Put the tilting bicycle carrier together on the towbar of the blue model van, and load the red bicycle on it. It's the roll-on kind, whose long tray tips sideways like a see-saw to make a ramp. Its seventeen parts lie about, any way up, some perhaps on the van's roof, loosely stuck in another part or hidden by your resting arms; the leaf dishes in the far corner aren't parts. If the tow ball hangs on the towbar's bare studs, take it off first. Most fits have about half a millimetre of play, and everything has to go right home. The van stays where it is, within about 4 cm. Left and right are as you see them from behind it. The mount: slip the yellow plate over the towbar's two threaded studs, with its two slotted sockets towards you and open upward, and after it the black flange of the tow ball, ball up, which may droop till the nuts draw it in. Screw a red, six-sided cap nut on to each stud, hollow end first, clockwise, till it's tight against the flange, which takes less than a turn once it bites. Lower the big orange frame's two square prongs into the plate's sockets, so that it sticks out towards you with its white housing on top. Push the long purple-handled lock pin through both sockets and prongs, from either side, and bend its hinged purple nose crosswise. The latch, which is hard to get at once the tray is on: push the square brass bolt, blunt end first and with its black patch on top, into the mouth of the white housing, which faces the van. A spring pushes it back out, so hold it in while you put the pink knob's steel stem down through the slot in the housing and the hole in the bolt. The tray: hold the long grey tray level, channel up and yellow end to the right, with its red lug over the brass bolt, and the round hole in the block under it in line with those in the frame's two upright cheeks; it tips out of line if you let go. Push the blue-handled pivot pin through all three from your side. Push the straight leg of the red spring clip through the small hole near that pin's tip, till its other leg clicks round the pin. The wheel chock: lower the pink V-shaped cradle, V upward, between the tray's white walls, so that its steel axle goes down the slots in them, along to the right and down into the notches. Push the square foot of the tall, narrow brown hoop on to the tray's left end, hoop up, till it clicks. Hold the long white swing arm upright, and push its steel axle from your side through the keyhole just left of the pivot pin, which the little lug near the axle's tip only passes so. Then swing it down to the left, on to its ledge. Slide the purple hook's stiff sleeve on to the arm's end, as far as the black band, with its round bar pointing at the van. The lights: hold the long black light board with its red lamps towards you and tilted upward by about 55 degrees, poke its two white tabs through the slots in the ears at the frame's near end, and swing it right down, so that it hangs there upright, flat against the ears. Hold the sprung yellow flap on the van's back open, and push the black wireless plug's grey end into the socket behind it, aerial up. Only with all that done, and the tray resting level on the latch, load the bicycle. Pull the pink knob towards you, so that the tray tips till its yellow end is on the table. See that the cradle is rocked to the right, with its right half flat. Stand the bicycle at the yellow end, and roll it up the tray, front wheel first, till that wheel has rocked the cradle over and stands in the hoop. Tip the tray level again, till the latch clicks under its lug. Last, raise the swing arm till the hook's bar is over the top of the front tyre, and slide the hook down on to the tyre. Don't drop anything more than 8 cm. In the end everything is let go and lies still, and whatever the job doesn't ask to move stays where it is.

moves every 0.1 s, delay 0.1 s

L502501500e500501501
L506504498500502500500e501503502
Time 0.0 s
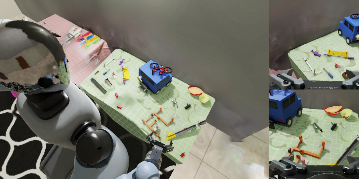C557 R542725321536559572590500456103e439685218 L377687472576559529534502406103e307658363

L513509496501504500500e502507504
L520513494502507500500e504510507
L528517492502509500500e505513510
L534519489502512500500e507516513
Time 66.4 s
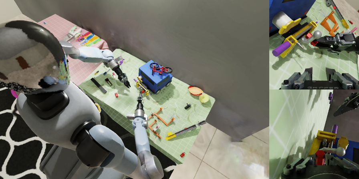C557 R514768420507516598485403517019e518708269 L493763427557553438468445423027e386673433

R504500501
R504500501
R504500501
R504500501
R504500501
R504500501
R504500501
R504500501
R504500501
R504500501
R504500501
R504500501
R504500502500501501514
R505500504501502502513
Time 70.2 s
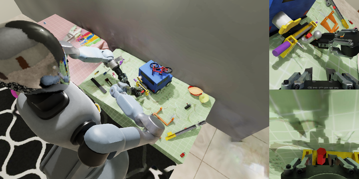C557 R517768420558571540436510576031e523698316 L492763427557553438468445423027e386673433

R502502498495500496500
hold
R501502498
R500501499
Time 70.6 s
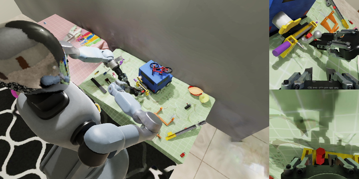C557 R517769420561570537436515576031e521697320 L492763427557553438468445423027e386673433

hold
R499501499500500500479
R499501499500500500479
R499501499500500501486
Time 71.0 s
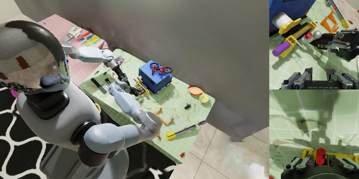C557 R517769420561570537436515576018e522697320 L492763427557553438468445423027e386673433

R499501499500500501493
R500501500503500503493
R500501501506500505493
R500501501509500508490
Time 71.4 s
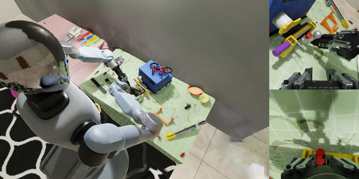C557 R517769420558571540436510576018e523697316 L492763427557553438468445423027e386673433

R501501502512500511490
R500501502514500512490
R500501502515500512490
R500501502515500512490
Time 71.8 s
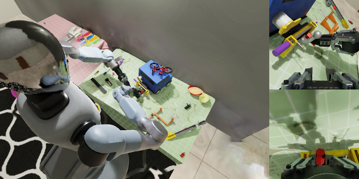C557 R517769420545570555437481575018e528698305 L492763427557553438468445423027e386673433

R500501502514500512490
R501501502514500512490
R501501501514500512490
R500500500500500500490
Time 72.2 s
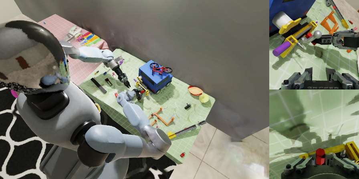C557 R516769421535566567441460570018e530699297 L492763427557553438468445423027e386673433

R500500500500500500504
R498499504506500505500
R499500501503500503490
R499499501500500501504
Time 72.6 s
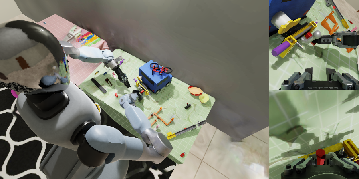C557 R517769421535566566442460571017e530699293 L492763427557553438468445423027e386673433

hold
R499499501
R499499501
R499498499501500500515
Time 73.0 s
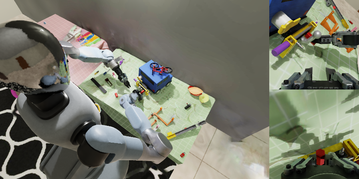C557 R517769421535566566442460571017e530699293 L492763427557553438468445423027e386673433

R499498498501501500515
R499499498497501497512
R500500499493500494500
R500499502490499491500
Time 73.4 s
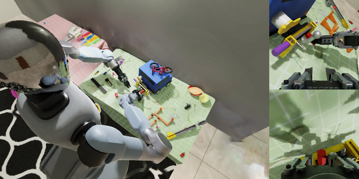C557 R516769420539568561440468574031e529699298 L492763427557553438468445423027e386673433

R503500500487500488500
R502499501486500487500
R502499501486500488500
R504500501486500488500
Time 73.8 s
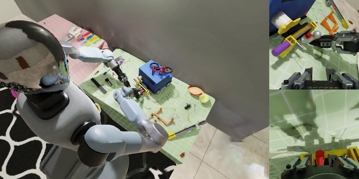C557 R516769420550572549437492577031e526698309 L492763427557553438468445423027e386673433

R503500501486500487500
R503500500489500490500
R503501500491500492500
R505501499495500495500
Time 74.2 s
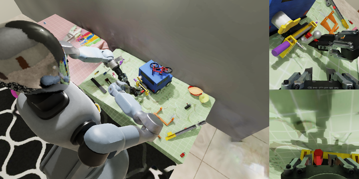C557 R517769420560571537437514576031e522697319 L492763427557553438468445423027e386673433

hold
R503500499
R502500500
R502500500
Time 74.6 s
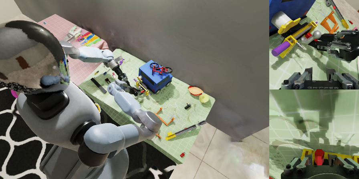C557 R517769420561570536437516576031e521697321 L492763427557553438468445423027e386673433

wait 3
R501501499500500500478
R501501499500501500478
R501501499500501500485
R502501499500500500491
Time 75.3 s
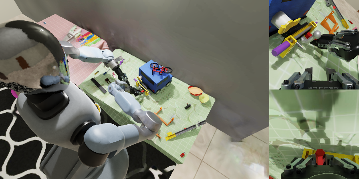C557 R517769420561570536437516576019e522697320 L492763427557553438468445423027e386673433

R501501500503500503490
R501501500506500505490
R501501500510500508490
R501501501513500510490
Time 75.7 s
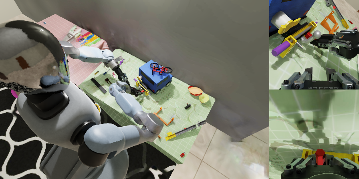C557 R517769420556571542436505577019e524697315 L492763427557553438468445423027e386673433

R501500501514501512490
R501500500514501512490
R501500500514500512490
R501501500515500512490
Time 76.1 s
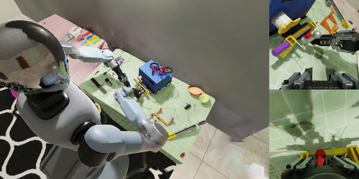C557 R517769421544570557438478575019e529698302 L492763427557553438468445423027e386673433

R501501501515500512490
R501501501514500512490
R502501500514501512490
R502501500514501512490
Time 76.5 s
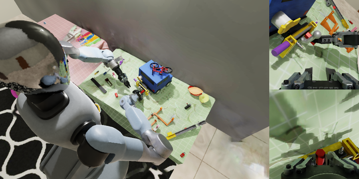C557 R517769421530561573445448566019e530700287 L492763427557553438468445423027e386673433

R502501500514501512490
R502501500514501512490
R502501500514500512490
R502501500514500512490
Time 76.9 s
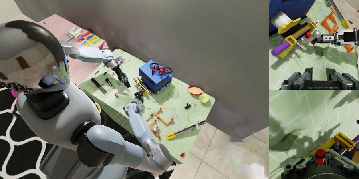C557 R516769421521550584455429554019e528701278 L492763427557553438468445423027e386673433

R502501500514501512490
R502501500514501512490
R502501500514501512490
R502501500514501512490
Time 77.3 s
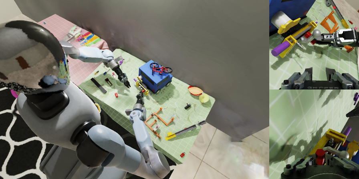C557 R516768422514534593470412537019e524704272 L492763427557553438468445423027e386673433

R502501500513501511490
R502501500513501511490
R502501500510501509490
R502501500507501506490
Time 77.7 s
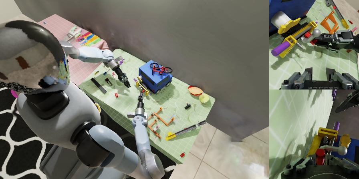C557 R516768422510518598485403520019e518708270 L492763427557553438468445423027e386673433

R501501500504500503490
hold
hold
hold
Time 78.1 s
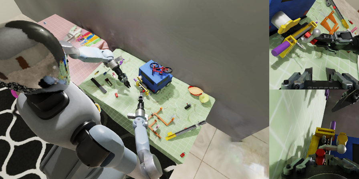C557 R516768422509515598487402516019e517709270 L492763427557553438468445423027e386673433

hold
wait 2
R500501500500501500514
R499501500501501501513
R499501500497500498510
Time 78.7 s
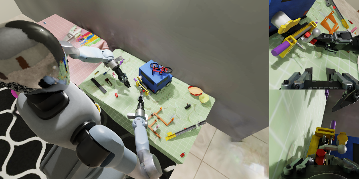C557 R516768422510515598488402516028e517709270 L492763427557553438468445423027e386673433

R500500500493500495500
R499496501490500491500
R498496500488499489500
R497496500487499489500
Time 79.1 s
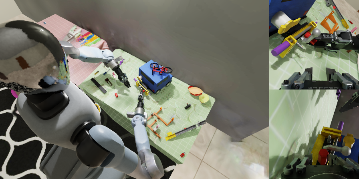C557 R517770422514531594475409533031e521706271 L492763427557553438468445423027e386673433

R497496501487499488500
R497496501487499488500
R497496500487499488500
R497496500487499489500
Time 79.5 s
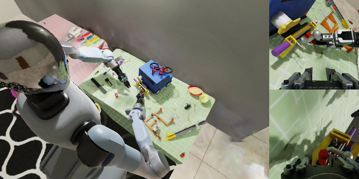C557 R517770421519545587461422549031e526703275 L492763427557553438468445423027e386673433

R497496501487499489500
R497497501487499488500
R497497501487499488500e502499521
R497497501487499489500e501500523
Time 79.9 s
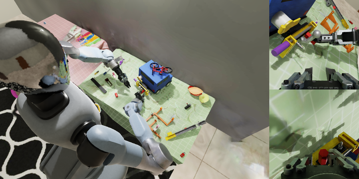C557 R518770421529558576449442564031e529701283 L492763427557553438468445423027e386673433

R497497501487499489500
R497497502487499489500
R498497502487499489500
R499497502487499488500
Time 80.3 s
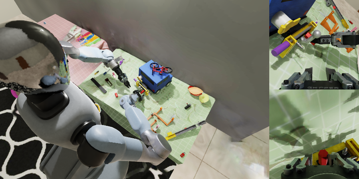C557 R517770420539568563441466573031e529700295 L492763427557553438468445423027e386673433

R500498502487499488500
R499498502487499488500
R500498502487499488500
R499498502487499488500
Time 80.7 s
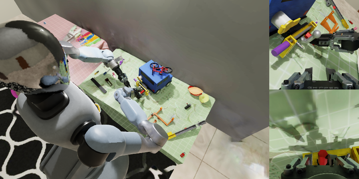C557 R517770420551572548437492577031e526699308 L492763427557553438468445423027e386673433

R501499502486500488500
R501499502489500490500
R501499502492500492500
R502500500496499496500
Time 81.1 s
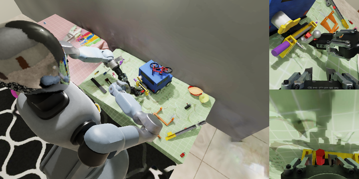C557 R518769420561570536438515577031e521698319 L492763427557553438468445423027e386673433

hold
hold
R497499501
R497499501
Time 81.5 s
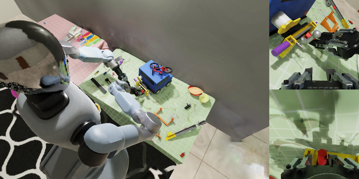C557 R518769420562570536438516576031e521698320 L492763427557553438468445423027e386673433

hold
hold
hold
hold
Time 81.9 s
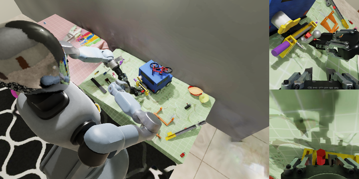C557 R518769420561570536437515576031e521698320 L492763427557553438468445423027e386673433

R500500500500500500478
R500501500500501500478
R500501500500501500485
R501501500500500500492
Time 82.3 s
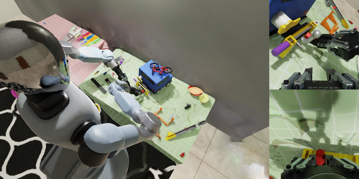C557 R517769420561570536437515576018e521698320 L492763427557553438468445423027e386673433

R501501500502500502492
R501500501505500504492
R501500501509500508490
R501501501512500510490
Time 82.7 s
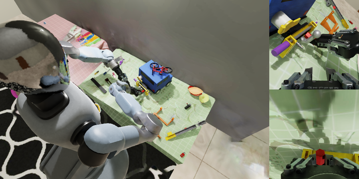C557 R517769421557571541436506577017e523698315 L492763427557553438468445423027e386673433

R501500501513501511490
R501500501514501511490
R501500501514500511490
R501500501514500511490
